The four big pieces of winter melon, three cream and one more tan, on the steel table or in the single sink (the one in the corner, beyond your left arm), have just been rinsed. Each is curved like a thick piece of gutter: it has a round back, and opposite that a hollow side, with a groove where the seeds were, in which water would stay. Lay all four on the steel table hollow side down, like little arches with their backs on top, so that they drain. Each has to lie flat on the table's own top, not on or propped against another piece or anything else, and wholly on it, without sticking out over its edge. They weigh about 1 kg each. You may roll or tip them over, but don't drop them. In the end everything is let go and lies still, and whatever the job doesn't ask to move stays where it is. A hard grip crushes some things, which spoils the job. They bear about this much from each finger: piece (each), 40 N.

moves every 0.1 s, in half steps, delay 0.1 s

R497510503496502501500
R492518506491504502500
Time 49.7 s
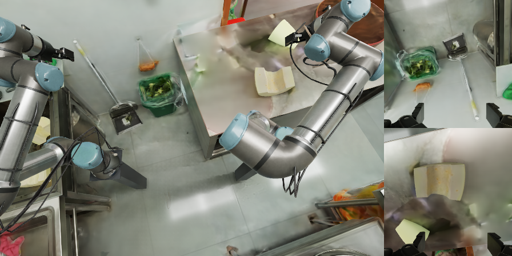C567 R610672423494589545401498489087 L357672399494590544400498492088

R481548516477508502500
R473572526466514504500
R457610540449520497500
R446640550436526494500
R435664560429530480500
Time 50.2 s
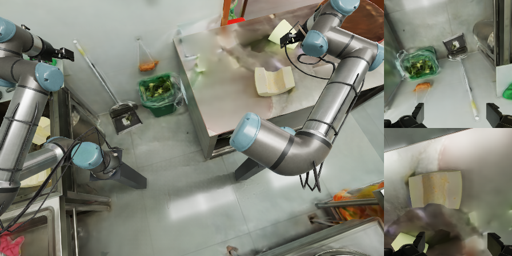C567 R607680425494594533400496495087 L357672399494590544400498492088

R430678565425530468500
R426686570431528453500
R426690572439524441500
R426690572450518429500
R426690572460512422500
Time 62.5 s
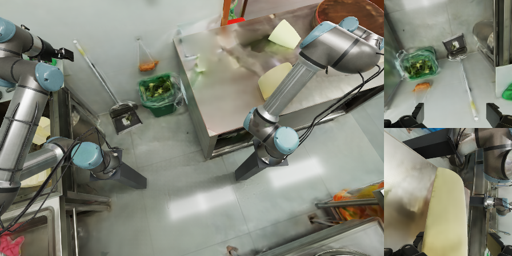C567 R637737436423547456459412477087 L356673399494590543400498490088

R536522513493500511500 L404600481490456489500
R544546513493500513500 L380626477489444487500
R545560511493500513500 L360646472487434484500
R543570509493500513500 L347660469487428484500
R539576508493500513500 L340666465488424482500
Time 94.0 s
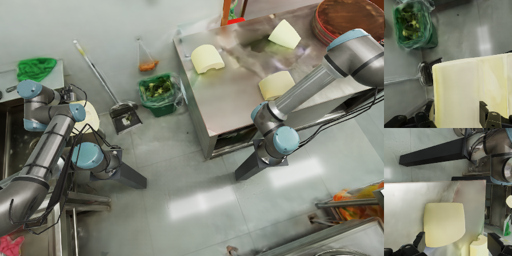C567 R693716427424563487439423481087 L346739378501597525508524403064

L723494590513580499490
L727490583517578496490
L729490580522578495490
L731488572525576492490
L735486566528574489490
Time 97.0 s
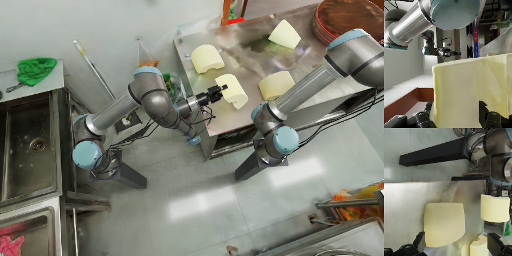C567 R693716427424563487439423481087 L545730403591479535518598511063

L528510497505500489490
L515506498
L506504500
hold
hold
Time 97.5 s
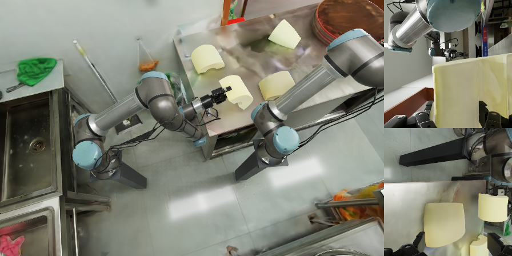C567 R693716427424563487439423481087 L550732402590473534524596513063

hold
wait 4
L500508500
L500518500
L502538500
L502554500
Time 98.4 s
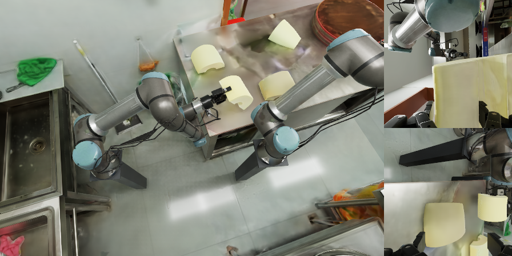C567 R693716427424563487439423481087 L550733402590472534524596514063

L504556501
L502554500
L502540500
L502526500
L494518499500500502514
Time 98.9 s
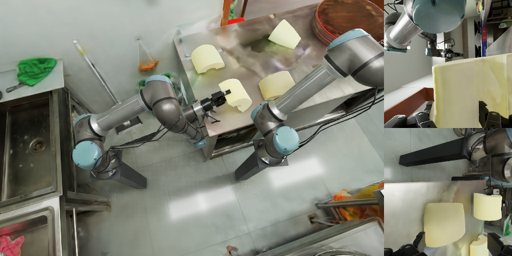C567 R693716427424563487439423481087 L550740402590472534524596514063

L489516495
L485514494496500509512
L483514494491500518512
L491506496486500530522
L500498498482500539507
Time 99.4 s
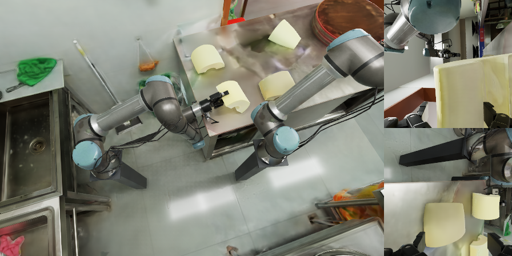C567 R693716427424563487439423481087 L549743402591476535521597512077

L506494501480500545512
L508496502479500548512
L508502502477500550505
L506506501476500552500
L502510500476500554500
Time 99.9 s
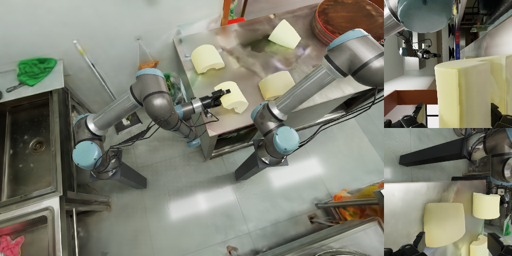C567 R693716427424563487439423481087 L550742402593500536499600503087

L500512500476500554500
L496508499475500556500
L492506498475500556500
L481502495479500550500
L470500490480498545500
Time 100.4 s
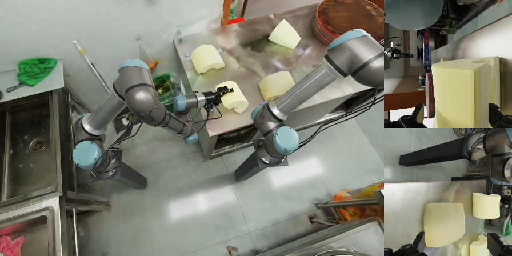C567 R693716427424563487439423481087 L550743402589530534471595490087

L449504483485498533500
L434510477490498522500
L436514477495500513500
L443514479496500507500
L460510486
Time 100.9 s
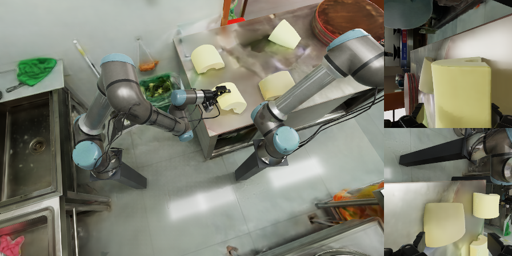C567 R693716427424563487439423481087 L544744400583546532457589484088

L476506490
L485504494
L492502498
L496500499
hold
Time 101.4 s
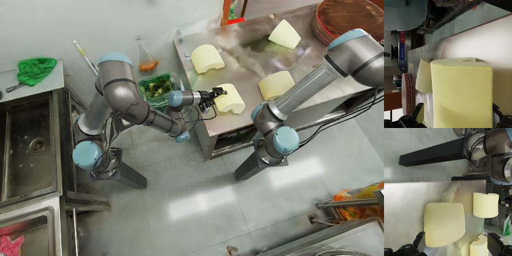C567 R693716427424563487439423481087 L540745398582547531456588483087

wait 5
L500488500
L500476500
L488472497503500495500
L477472492504500493500
L466496487505500489500
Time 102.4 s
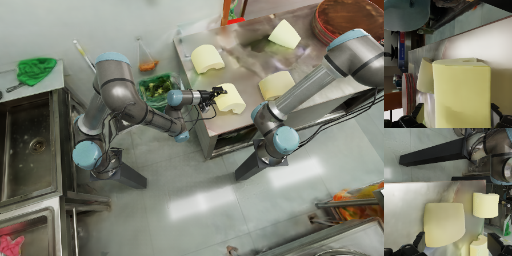C567 R693716427424563487439423481087 L539743398582547531456588483087

L458520485505500487500
L457542483506500485500
L457562483506500485500
L459572483506500485500
L461578484506500485500
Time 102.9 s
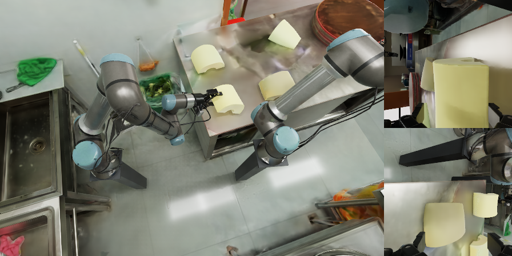C567 R693716427424563487439423481087 L533746396585541533462591486087

L457578481504500491500
L452576479503500497500
L442560475498500508500
L433544472494500517500
L427510471493500521500
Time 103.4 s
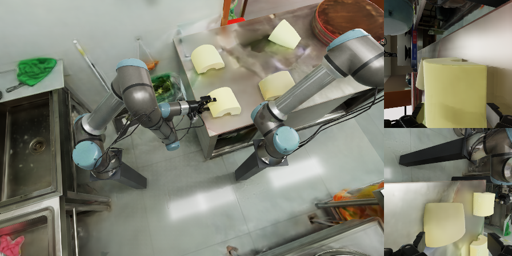C567 R693716427424563487439423481087 L527756393587537533465593487087

L423482470492500523500
L421430469494500517500
L419390469495500511500
L436364475499500506500
L455354482
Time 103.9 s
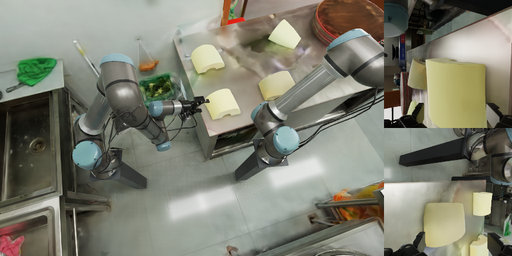C567 R693716427424563487439423481087 L515751389583546532457589484087

L472374487
L485400492
L493434496
L497462497
L499480498
